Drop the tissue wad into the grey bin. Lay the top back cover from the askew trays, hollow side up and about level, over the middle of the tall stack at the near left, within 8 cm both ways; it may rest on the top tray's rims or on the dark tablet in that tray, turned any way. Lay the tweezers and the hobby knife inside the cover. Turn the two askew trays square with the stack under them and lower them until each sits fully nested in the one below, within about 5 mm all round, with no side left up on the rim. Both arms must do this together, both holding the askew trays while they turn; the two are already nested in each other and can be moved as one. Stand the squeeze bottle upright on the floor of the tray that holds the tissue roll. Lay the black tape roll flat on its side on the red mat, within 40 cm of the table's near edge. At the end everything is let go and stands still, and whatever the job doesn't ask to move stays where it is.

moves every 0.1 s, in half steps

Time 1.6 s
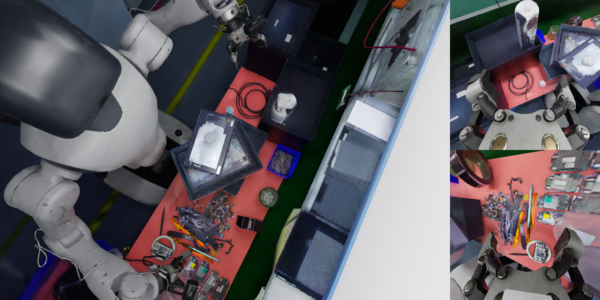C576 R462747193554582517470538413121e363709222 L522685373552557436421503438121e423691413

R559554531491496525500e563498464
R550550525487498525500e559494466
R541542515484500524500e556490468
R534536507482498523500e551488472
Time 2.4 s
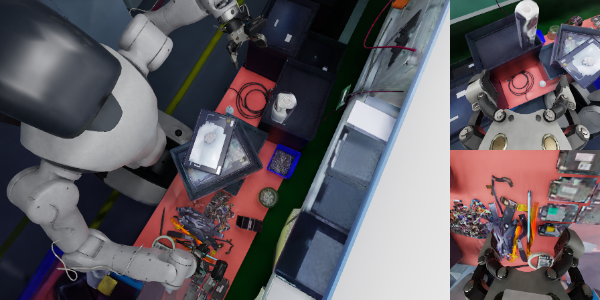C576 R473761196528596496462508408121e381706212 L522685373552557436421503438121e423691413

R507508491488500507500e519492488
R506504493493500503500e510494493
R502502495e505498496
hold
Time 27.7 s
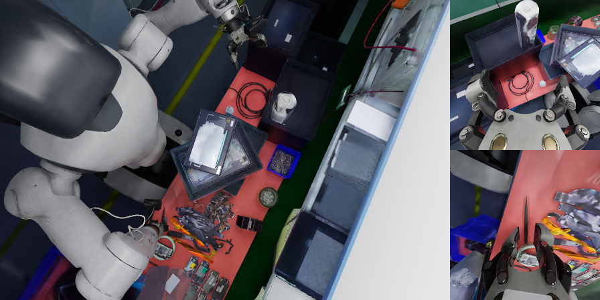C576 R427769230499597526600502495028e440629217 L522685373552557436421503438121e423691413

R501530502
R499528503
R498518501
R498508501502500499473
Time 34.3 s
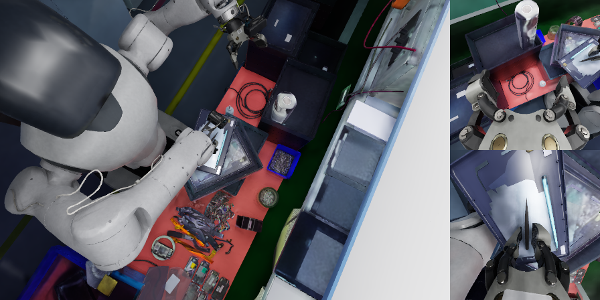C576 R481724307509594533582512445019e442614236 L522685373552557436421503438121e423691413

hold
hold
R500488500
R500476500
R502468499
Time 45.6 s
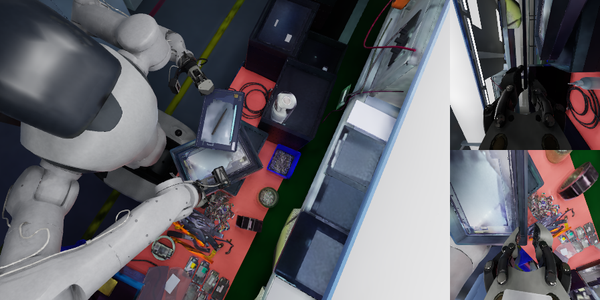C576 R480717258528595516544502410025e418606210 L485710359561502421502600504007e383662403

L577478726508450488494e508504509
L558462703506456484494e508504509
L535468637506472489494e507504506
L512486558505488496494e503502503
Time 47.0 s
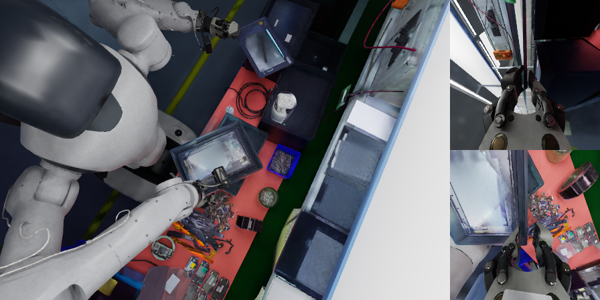C576 R480717258528595516544502410025e418606210 L517707424595499470502600505007e396664415

L604510669496450506494e575506553
L589502653497456503494e569504545
L567498621499464503494e557502532
L542496573501478502494e536502519
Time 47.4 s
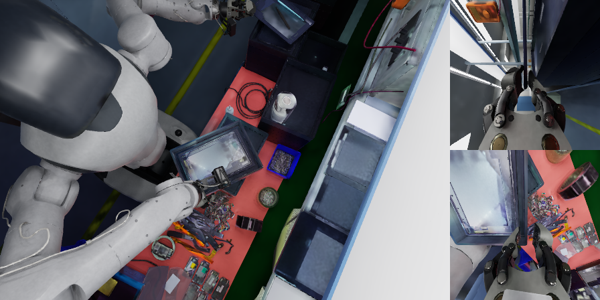C576 R480717258528595516544502410025e418606210 L533708453600502499498600503007e407664423

L518496527500492500494e517500508
L507496506
hold
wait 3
L500512500
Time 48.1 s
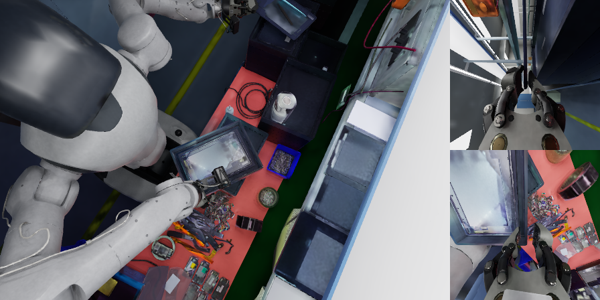C576 R480717258528595516544502410025e418606210 L534707455600501501499600502007e409665424

L500524500
L501528497
L501526497
L501528497
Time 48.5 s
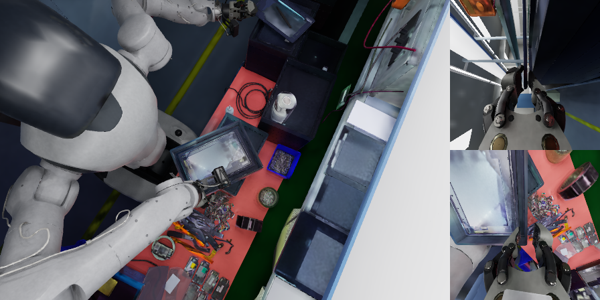C576 R480717258528595516544502410025e418606210 L534712455600502501498600502007e411667424

L502528499
L501514497500500500530
L501504497500500500530
L501502497500502500523
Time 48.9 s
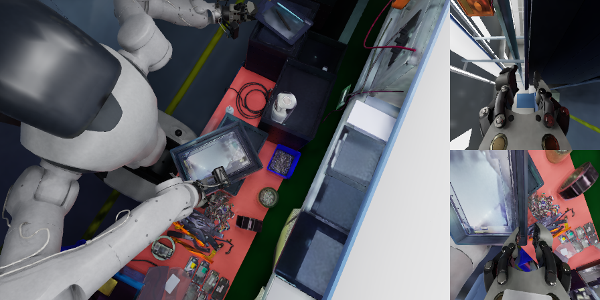C576 R480717258528595516544502410025e418606210 L534715455600501501499600502032e412669423

L500502500500502500506
hold
hold
hold
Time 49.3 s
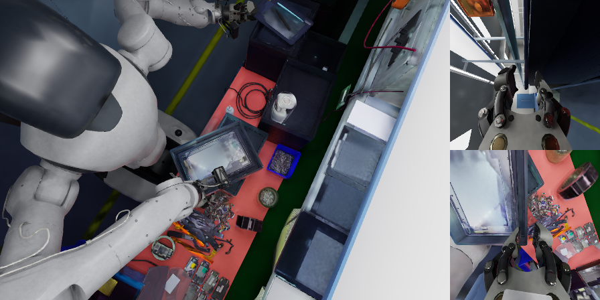C576 R480717258528595516544502410025e418606210 L534715455600501501499600502035e412669423

L490500498500500500519
L482498499500500500519
L477496501501500502512
L477496503
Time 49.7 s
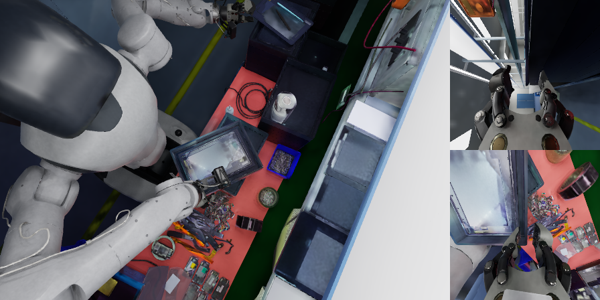C576 R480717258528595516544502410025e418606210 L531714455600501501498600503053e410668423

L479496502
L481496502
L485496500
L487498501500500500519
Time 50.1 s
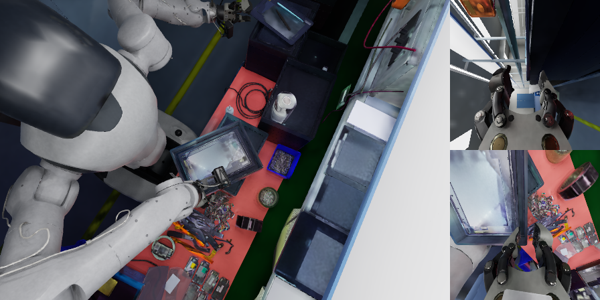C576 R480717258528595516544502410025e418606210 L528714455600502501498600503056e407667422

L487498501500500500519
L487496501500500500513
L487498501
L487498501
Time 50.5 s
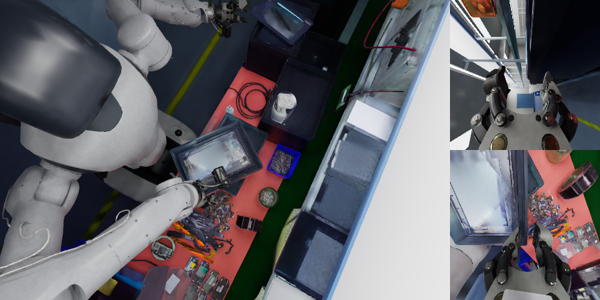C576 R480717258528595516544502410025e418606210 L526713455600502501498600502071e406666421

L488498503
L490496502
L490498502
L489498500
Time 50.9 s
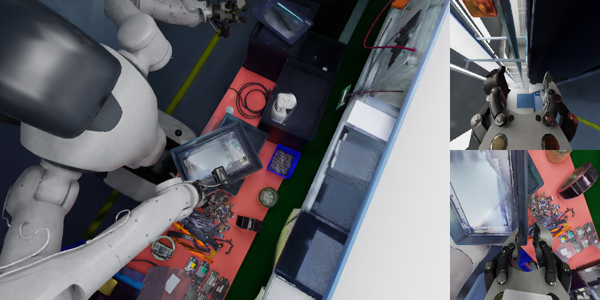C576 R480717258528595516544502410025e418606210 L524713455600502501498600502071e405666421

L489498500
L489496500
L490498502
L490498502
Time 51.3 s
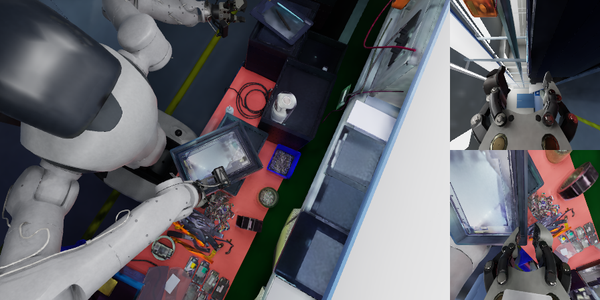C576 R480717258528595516544502410025e418606210 L523713455600502500498600502071e404665420

L490498502
L492498501
hold
hold
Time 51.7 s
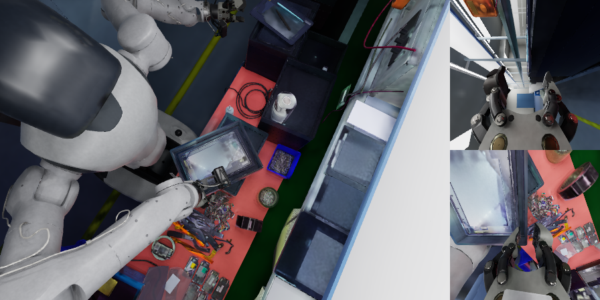C576 R480717258528595516544502410025e418606210 L522713455600502501498600502071e403664420

hold
L496528484484494509500e496492500
L478602442449482533500e487470501
L443672392424474556500e481454502
L428658387437480555500e483458501
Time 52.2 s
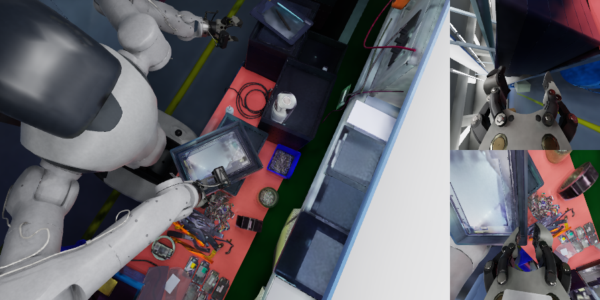C576 R480717258528595516544502410025e418606210 L515734442595529509476591466071e401660420

L455576435471494528500e491478499
L486516482494500507500
hold
hold
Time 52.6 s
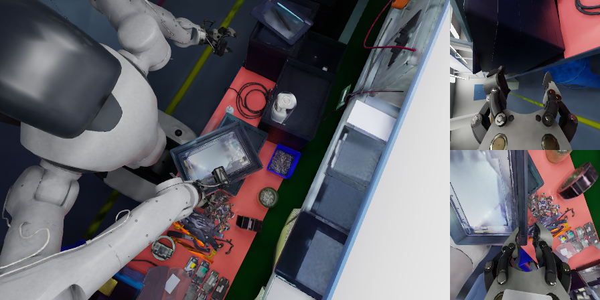C576 R480717258528595516544502410025e418606210 L511740437593536508470586458071e400657420

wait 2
L503506492493496503500e503500501
L512522467479492511500e506502504
L518540420460488524500e511504506
L516550369446490536500e515506509
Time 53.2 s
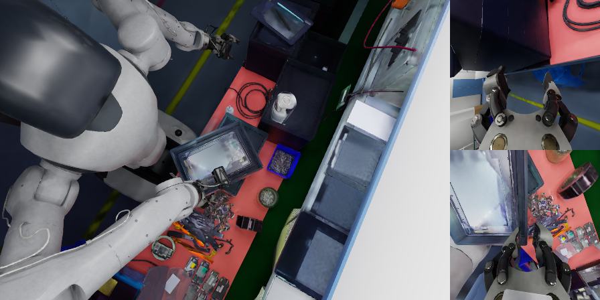C576 R480717258528595516544502410025e418606210 L513747427586550507463571440071e401657421

L501550315437498546500e519506509
L476538275436510553500e520506511
L450514256438522555500e520506511
L433488272447528549500e519506509
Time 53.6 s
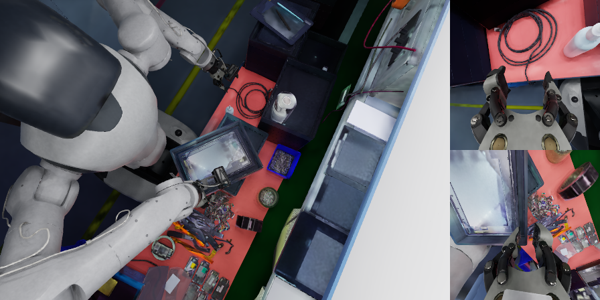C576 R480717258528595516544502410025e418606210 L504753383559576473439520423071e405658423

L432472316461528536500e514504507
L453474385476520521500e509504505
L482488453491510508500e505502502
L498498490
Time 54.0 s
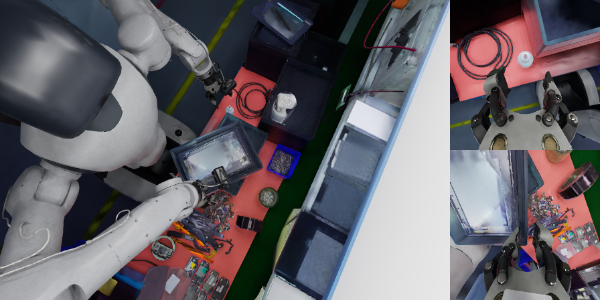C576 R480717258528595516544502410025e418606210 L496749363545578456429500429071e407659424

hold
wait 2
L506508493
L511518489
L513522486
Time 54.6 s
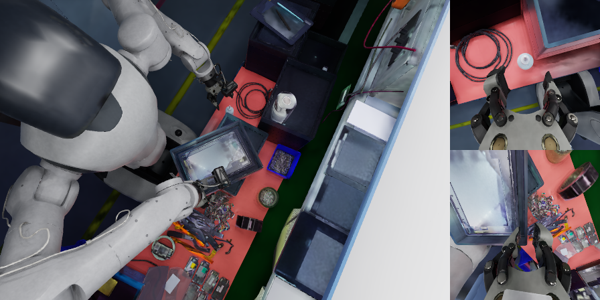C576 R480717258528595516544502410025e418606210 L497751361544578456429500430071e408661424

L514524487
L514524487
L509516492
L511514489
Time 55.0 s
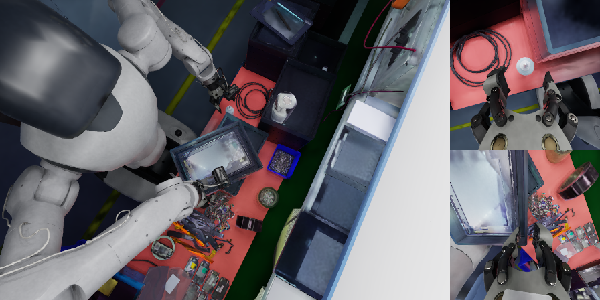C576 R480717258528595516544502410025e418606210 L500755359544578455429500430071e412666424

L512520488e510528493
L513524486e512532493
L513522486
L512520488
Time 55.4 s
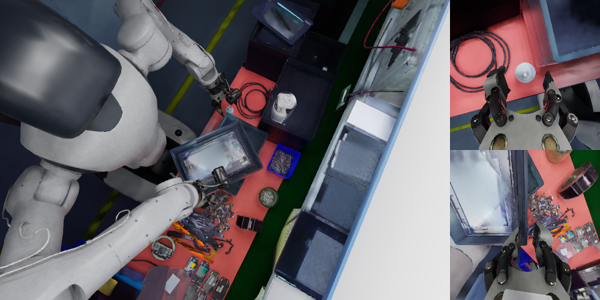C576 R480717258528595516544502410025e418606210 L502760357544578455429500430071e414671423

L511516491
L507508495500500500460
L501502497500500500460
L500500500500498500465
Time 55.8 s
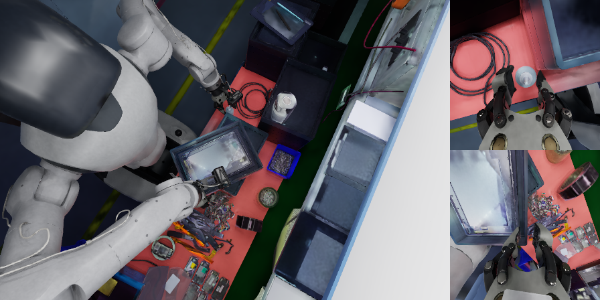C576 R480717258528595516544502410025e418606210 L503761356544578455429500430042e415673423

L500500500500498500483
L500500500500500500484
L500500500500500500484
L500488500
L500476500
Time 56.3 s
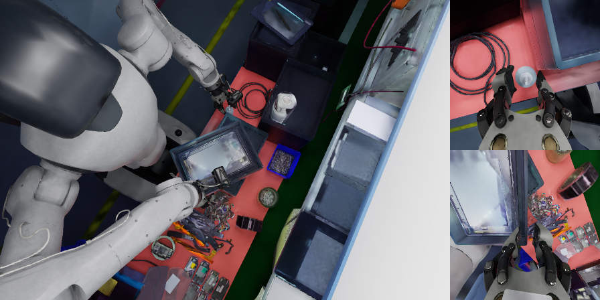C576 R480717258528595516544502410025e418606210 L503760356544578456429500429042e415672423

L500468500
L500476500
L500478500
L500474500
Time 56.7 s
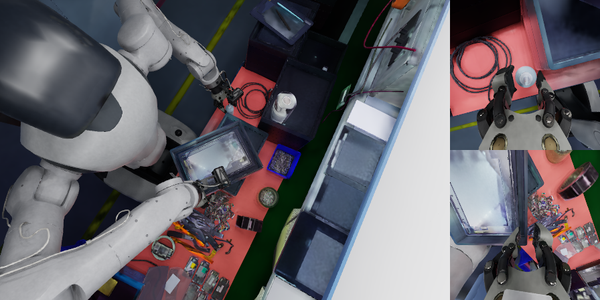C576 R480717258528595516544502410025e418606210 L503755356545578456429500429042e414670424

L500468500
L500476500
L500488500
hold
